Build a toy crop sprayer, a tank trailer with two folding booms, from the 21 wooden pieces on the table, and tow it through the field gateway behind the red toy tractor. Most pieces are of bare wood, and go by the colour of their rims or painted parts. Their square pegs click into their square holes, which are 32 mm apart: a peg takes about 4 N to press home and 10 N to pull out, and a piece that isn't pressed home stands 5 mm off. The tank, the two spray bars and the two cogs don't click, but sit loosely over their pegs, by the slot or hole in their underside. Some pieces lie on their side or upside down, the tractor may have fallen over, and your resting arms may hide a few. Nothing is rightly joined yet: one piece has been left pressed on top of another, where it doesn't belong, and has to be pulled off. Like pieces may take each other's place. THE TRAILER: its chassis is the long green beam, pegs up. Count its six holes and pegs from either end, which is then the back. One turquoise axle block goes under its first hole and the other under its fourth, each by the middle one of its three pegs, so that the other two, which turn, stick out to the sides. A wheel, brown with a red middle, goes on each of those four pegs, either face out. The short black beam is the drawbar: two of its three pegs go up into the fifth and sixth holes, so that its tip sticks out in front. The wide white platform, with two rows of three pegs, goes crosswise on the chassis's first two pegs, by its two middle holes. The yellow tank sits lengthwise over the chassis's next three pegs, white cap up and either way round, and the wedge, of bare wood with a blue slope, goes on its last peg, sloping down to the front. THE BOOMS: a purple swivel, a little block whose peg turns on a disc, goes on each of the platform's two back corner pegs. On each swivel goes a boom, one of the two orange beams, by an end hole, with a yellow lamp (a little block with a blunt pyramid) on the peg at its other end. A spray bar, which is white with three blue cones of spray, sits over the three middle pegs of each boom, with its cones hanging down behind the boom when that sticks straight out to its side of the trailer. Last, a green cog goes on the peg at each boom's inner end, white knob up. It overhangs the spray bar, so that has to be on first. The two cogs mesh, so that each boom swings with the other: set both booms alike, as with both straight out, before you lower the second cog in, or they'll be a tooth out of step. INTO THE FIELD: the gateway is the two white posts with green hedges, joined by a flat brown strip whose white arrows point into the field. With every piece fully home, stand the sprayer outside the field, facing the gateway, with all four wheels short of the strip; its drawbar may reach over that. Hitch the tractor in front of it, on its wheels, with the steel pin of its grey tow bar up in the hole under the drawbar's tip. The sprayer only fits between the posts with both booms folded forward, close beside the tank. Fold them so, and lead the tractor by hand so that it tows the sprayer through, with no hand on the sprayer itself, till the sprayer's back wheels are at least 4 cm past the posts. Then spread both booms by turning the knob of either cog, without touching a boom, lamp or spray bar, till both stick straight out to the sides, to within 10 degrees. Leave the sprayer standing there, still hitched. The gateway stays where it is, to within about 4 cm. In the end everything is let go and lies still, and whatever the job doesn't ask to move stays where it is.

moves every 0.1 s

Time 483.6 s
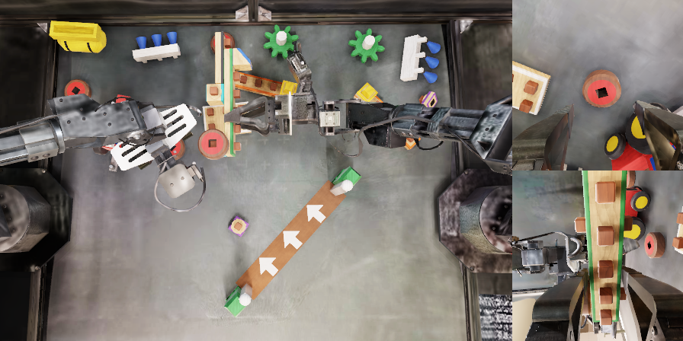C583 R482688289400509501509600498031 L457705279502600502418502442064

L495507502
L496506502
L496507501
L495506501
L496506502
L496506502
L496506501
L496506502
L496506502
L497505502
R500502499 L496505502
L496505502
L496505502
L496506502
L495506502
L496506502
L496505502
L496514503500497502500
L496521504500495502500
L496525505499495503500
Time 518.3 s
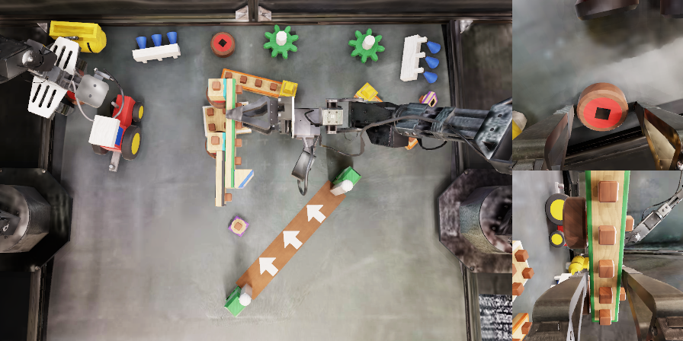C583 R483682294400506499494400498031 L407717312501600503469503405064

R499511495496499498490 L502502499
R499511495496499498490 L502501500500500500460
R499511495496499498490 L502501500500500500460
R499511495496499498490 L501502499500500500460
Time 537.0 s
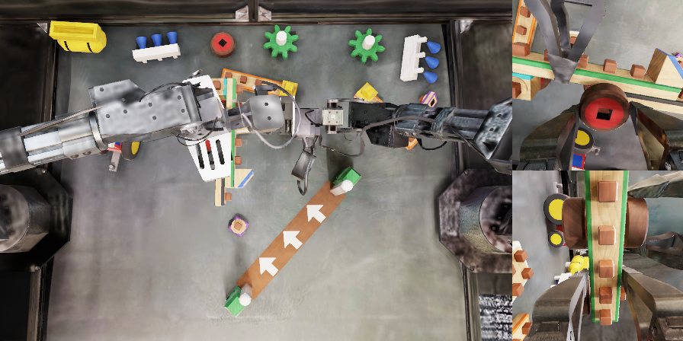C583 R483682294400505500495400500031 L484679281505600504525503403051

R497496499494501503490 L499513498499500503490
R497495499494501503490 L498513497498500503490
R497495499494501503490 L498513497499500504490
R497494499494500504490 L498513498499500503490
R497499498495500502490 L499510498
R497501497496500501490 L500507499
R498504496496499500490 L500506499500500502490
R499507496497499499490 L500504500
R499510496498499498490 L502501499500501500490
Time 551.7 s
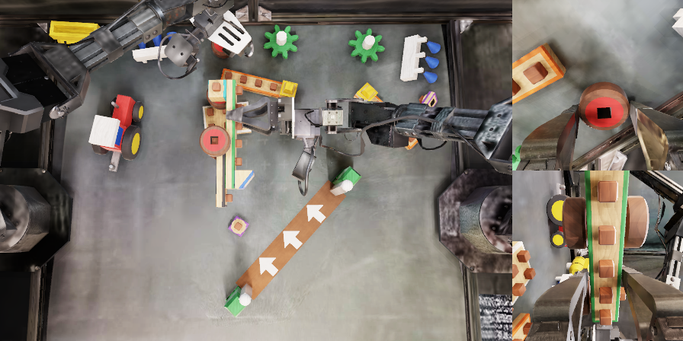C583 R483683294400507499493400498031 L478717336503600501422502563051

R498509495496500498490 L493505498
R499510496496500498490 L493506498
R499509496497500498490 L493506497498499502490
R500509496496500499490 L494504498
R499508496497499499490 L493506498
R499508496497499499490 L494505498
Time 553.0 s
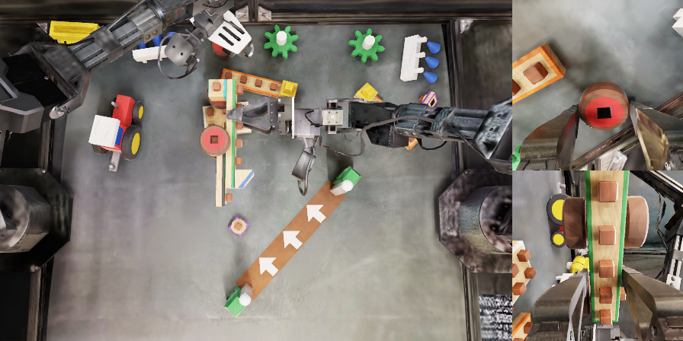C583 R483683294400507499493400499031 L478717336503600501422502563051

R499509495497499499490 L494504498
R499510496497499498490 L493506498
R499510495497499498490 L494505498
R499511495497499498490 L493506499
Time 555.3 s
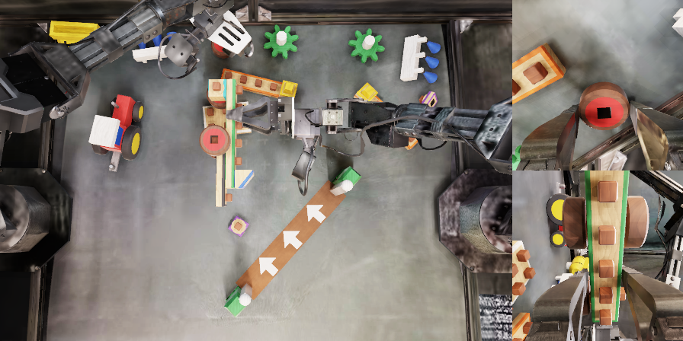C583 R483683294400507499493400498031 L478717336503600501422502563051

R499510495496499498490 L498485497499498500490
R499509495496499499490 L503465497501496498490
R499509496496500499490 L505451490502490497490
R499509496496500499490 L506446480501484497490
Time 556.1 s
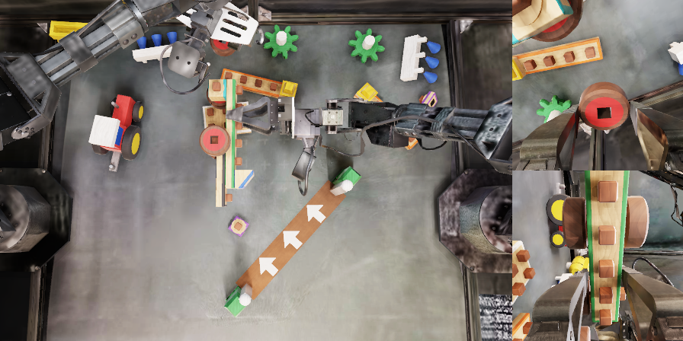C583 R483683294400506499494400498031 L481692326507600504407505535051

R499510496496500498490 L497456469499481497490
R499510495496499498490 L496458468499481497490
R499509495496499498490 L494460467498481498490
R499510496496500498490 L491461468498481498490
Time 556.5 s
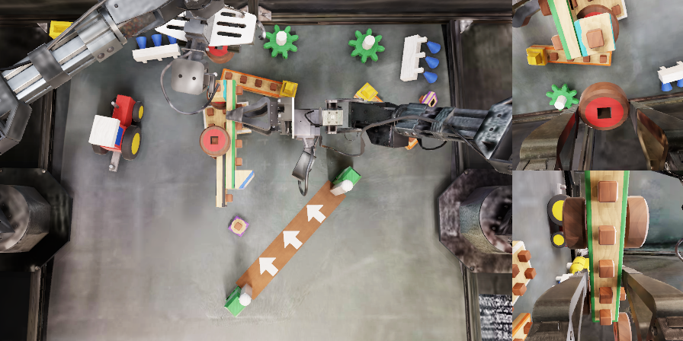C583 R483683294400507499493400498031 L481677316509599506401509511051

R499509495496500499490 L493476474498487498490
R499509497496500499490 L494491481498492499490
R499509496497499498490 L495501486498493500490
R499509496497499499490 L496503488498495500490
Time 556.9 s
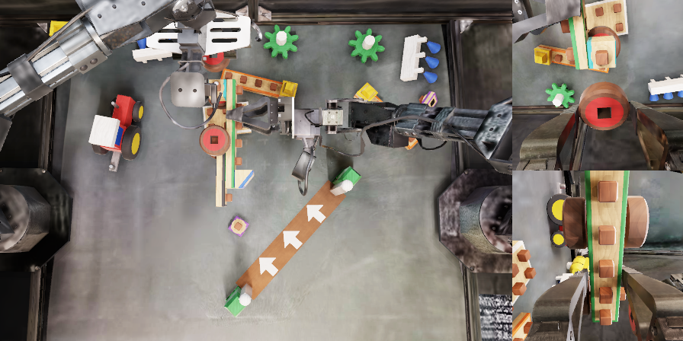C583 R483683294400507499493400499031 L480673311510599506401510501051

R499509496497499499490 L497502492
R499508496496500499490 L499501494
R499509496497500498490 L498501495
R499509496497500498490 L498500495
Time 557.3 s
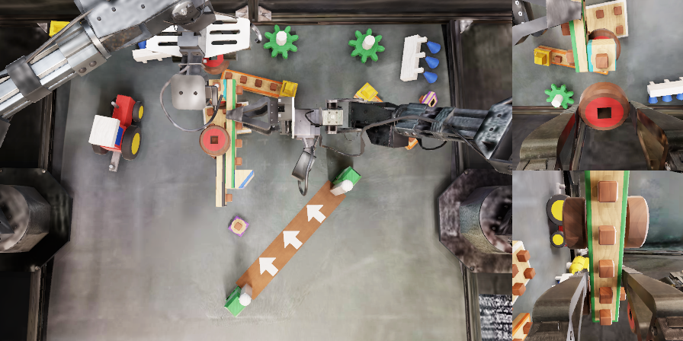C583 R483683294400507499493400499031 L480673310510599506401510499051

R499512496496500498490 L498500496
R499509496496500499490 L498500495
R499510496496499498490 L498500495
R499509495497499498490 L498501496
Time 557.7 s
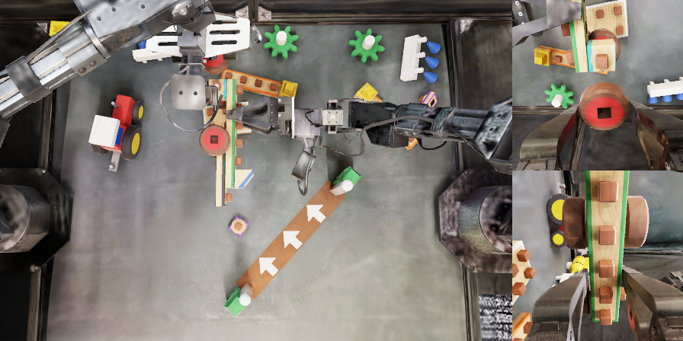C583 R483683294400507499493400499031 L480673310510599506401510499051

R499509495497499499490 L498501495
R499510496497500498490 L498501495
R499509495496499499490 L498501496
R500509496496500499490 L498502495
R499509496497500498490 L498501495
R499510495497499498490 L498500496
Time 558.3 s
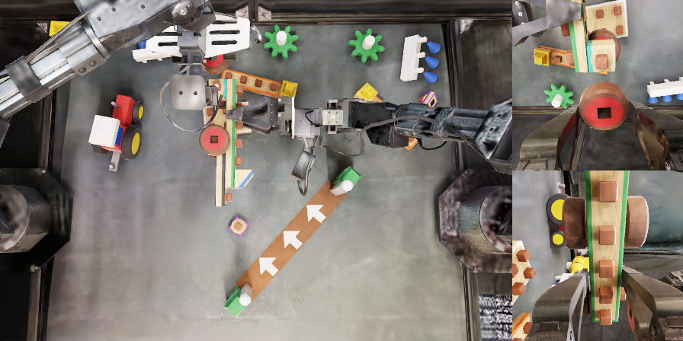C583 R483683294400507499493400499031 L480673310510599506401510499051

R499510495496499498490 L498500495
R499509495497499499490 L498501495
R499510495496499498490 L499500495
R499509495496500499490 L498500495
R499509496497500498490 L498500496
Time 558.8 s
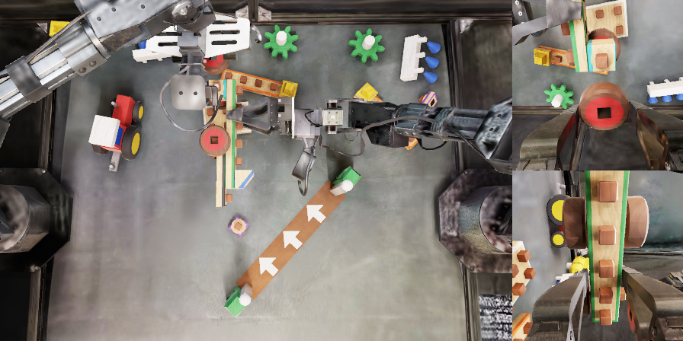C583 R483683294400507499493400499031 L480673310510599506401510499051

R499509495496500498490 L498501495
R499509496497500498490 L498500495
R499508496497499499490 L498500496
R500509496496499499490 L499500495
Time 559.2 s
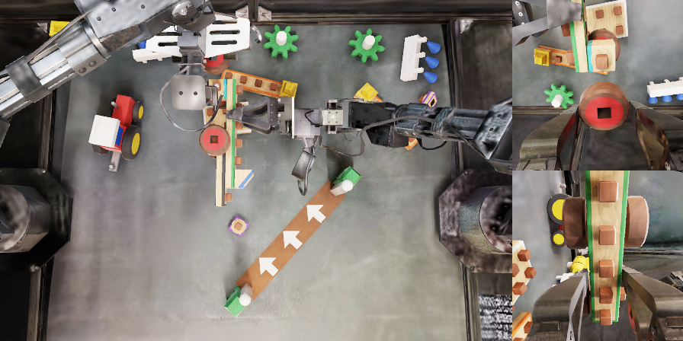C583 R483683294400507499493400499031 L480673310510599506401510499051

R499510495496499498490 L497500496
R499510495497499498490 L499500495
R499509496496500498490 L498500494
R499509495496500498490 L498500495
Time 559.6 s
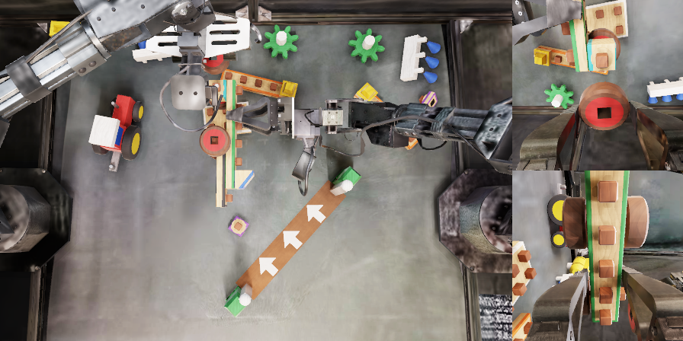C583 R483683294400507499493400498031 L480673310510599506401510499051

R499509495496499499490 L498500495
R499510495496499499490 L498500496
R499508496497500499490 L498501495
R499510496496500498490 L499500495
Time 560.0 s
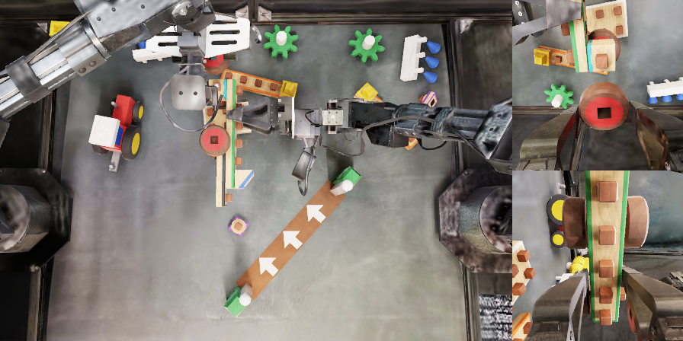C583 R483683294400507499493400499031 L480673310510599506401510499051

R499510495496499498490 L498500495
R499510495497499498490 L498500496
R499510496497500498490 L498500495
R499509495496500499490 L498500496
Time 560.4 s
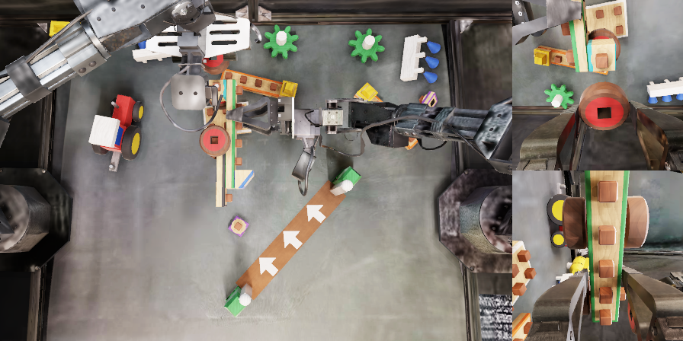C583 R483683294400507499493400499031 L480673310510599506401510499051

R499509495496499499490 L498500496
R499510495497499498490 L498500496
R499510496497500498490 L498501495
R499510495497499498490 L499500495
R499509496496500499490 L498500495
R499509497496500498490 L498500496
R499510495497499498490 L499501489
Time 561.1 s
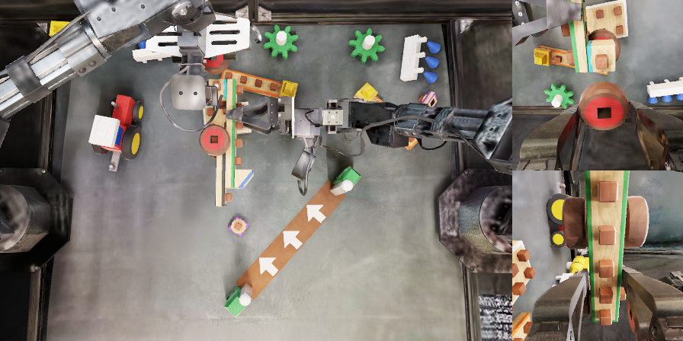C583 R483683294400507499493400499031 L480673310510599506401510499051

R499509495497499498490 L499502482
R499510495496499499490 L499504479
R499508497496500499490 L499503479498500501490
R499509495496500499490 L498503484
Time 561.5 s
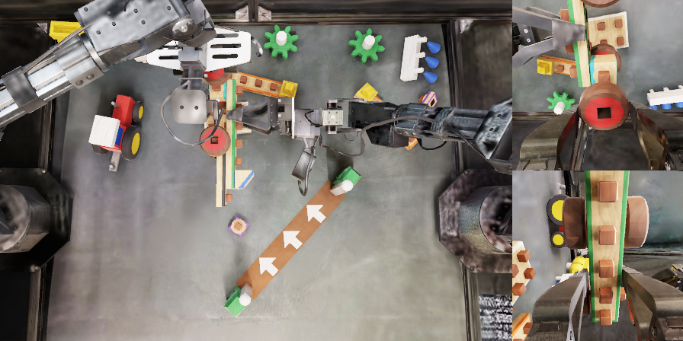C583 R483683294400507499493400498031 L481674305510599505401510499051

R499510495496500498490 L498503485
R499511495497499498490 L498502489
R499511495496499498490 L497503490
R499511495496499498490 L497504490
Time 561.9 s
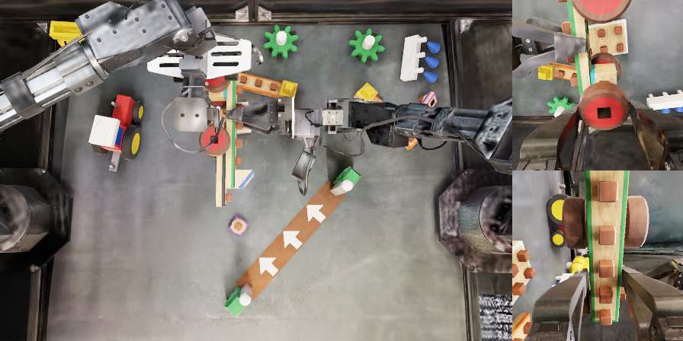C583 R483683294400507499493400499031 L481674302510599505400510499051

R499509495496499498490 L498505489498499501490
R499509495497499498490 L499504489
R499510495497500498490 L498503491
R499508496496500499490 L497502493
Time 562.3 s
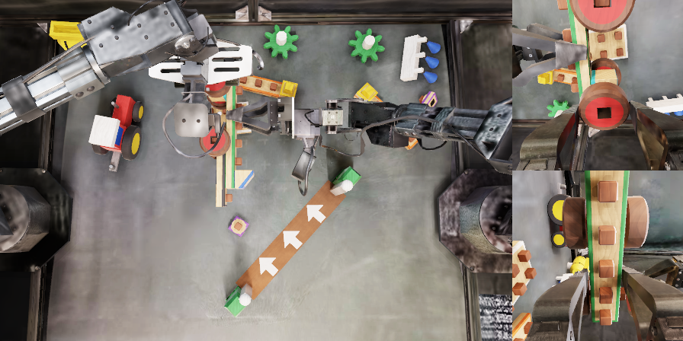C583 R483683294400507499493400499031 L481675301509599504400509498051

R499509496496500499490 L497500495
R499509496497499499490 L497502495
R499509495497499498490 L497502495
R499510495497499498490 L497501496
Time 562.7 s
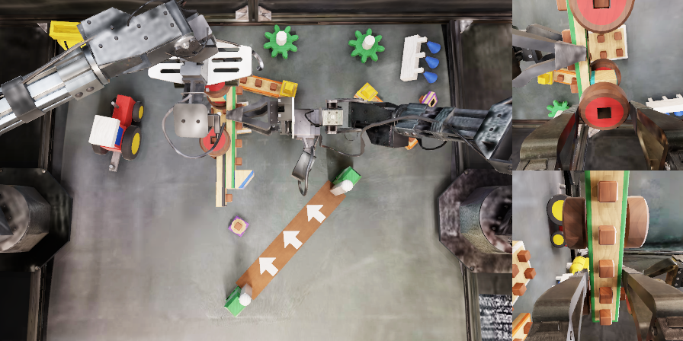C583 R483683294400507499493400499031 L481675300509599504400509498051

R499509495497499498490 L498501495
R499510496496500498490 L498501495
R499510495496500499490 L498501495
R499509496497500499490 L498501495
R499508495497499499490 L498501495
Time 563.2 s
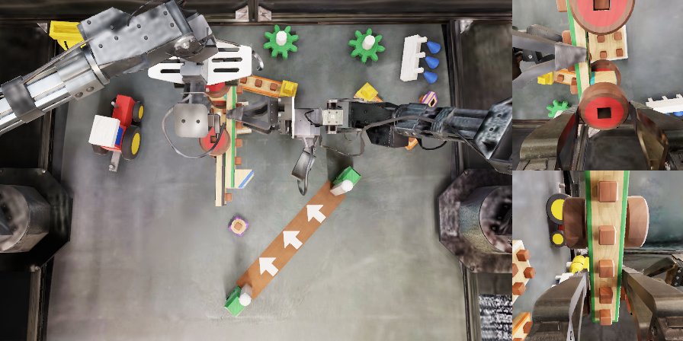C583 R483683294400506499494400499031 L481675300509599504400509498051

R500509495497499498490 L497501496
R499510496496499498490 L498501494
R499510496496500498490 L498502495
R499510495496500498490 L498501496
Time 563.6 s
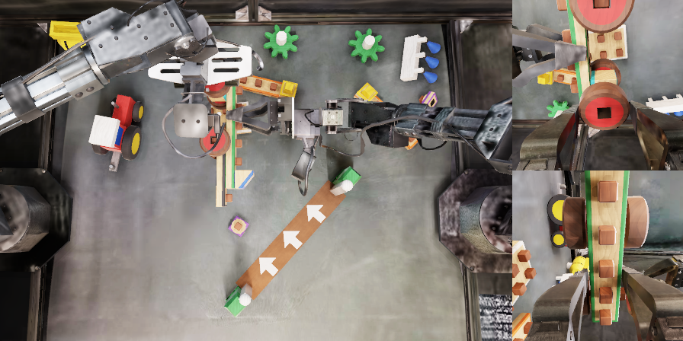C583 R483683294400507499493400498031 L481675300509599504400509498051

R499509496496500499490 L497501496
R499509496496499499490 L498501495
R499509496497499498490 L498501495
R499509495497499499490 L498503495
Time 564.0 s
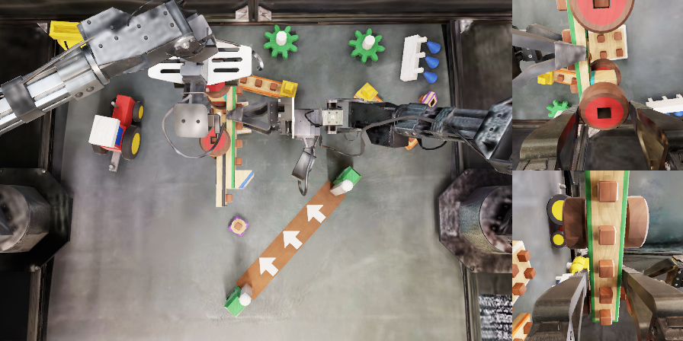C583 R483683294400507499493400498031 L481675300509599504400509498051

R499509495496499499490 L498501495
R499508495496500499490 L499501496
R499511496496500498490 L498501497
R499510495496499498490 L499501497
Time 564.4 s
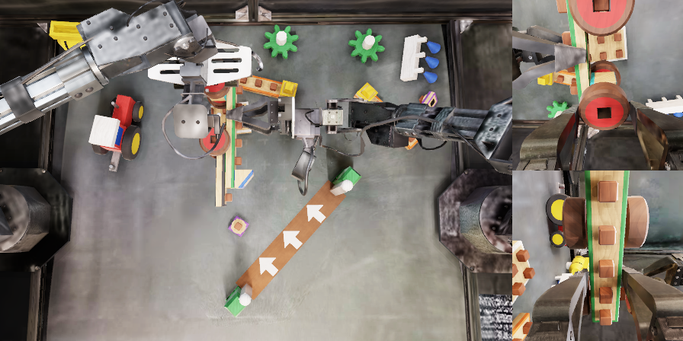C583 R483683294400506499494400499031 L481675300509599504400509498051

R499510495496499498490 L498501497
R499511496497500498490 L498501497
R499511496496500498490 L498501497
R499509496496500498490 L498501498
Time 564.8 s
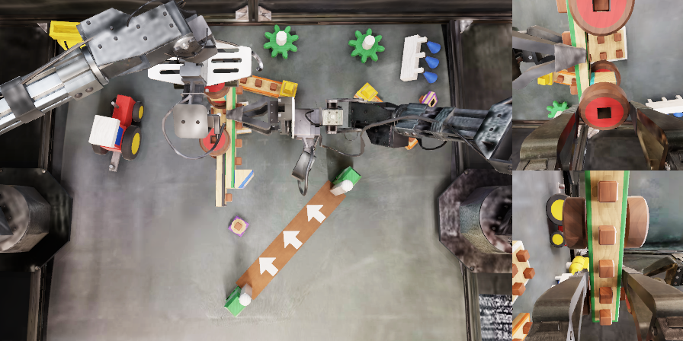C583 R483683294400506499494400499031 L481675300509599504400509498051

R499510496497499498490 L498502497
R499510495496499498490 L498502497
R500510495496499498490 L499501497
R499507495497500499490 L498501497
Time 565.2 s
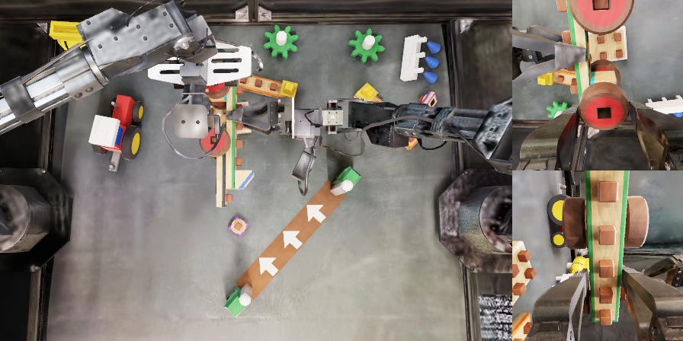C583 R483683294400507499493400498031 L481675300509599504400509498051

R498508496496500499490 L498501496500498501490
R499508496496500499490 L497502496500496501490
R499509495497499498490 L497503496
R499509495496499498490 L498503498
